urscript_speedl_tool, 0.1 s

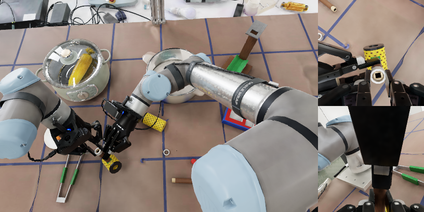R -214 685 135, -56 26 -79, -66 43 61, 18. L -232 651 144, 32 90 -29, -79 7 -61, 23. Camera 800, -4 91 41, 100 5 0

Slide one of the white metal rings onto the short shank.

speedl(in_tool([0.000, 0.000, 0.000, 0.00, 0.00, 0.00]), a=5) # right
rq_move(255) # right
speedl(in_tool([0.000, 0.000, 0.000, 0.00, 0.00, 0.00]), a=5) # left
rq_move(255) # left
